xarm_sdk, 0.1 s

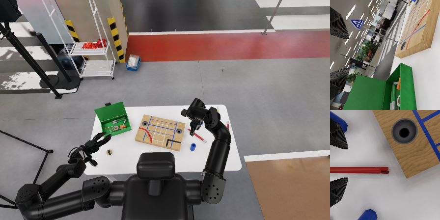R 489 -289 68, -8 -10 -99, 74 -67 1, 56. L 423 355 226, 80 -55 -25, 43 81 -41, 57. Camera -108 -42 1327, 55 -1 -84, -2 -100 -1
right.set_servo_cartesian([488.5, -289.3, 68.0, 179.5, 7.2, 47.9])
right.set_gripper_position(501)
left.set_servo_cartesian([423.3, 354.6, 226.2, -121.5, 61.4, -153.0])
left.set_gripper_position(512)

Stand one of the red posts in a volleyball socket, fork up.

right.set_servo_cartesian([487.8, -300.7, 62.7, 179.4, 10.4, 47.9])
right.set_gripper_position(508)
left.set_servo_cartesian([423.2, 354.4, 226.2, -121.5, 61.4, -153.0])
left.set_gripper_position(518)
